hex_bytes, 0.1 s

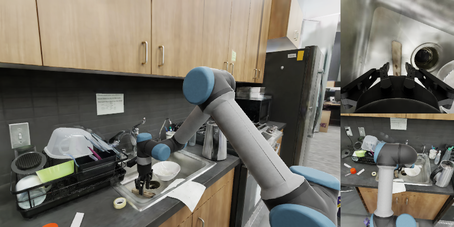R -126 549 805, 0 100 0, 43 0 90, 50. Camera 579, 0 17 99, 100 -2 0

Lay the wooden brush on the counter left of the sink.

80080080E80080080069A
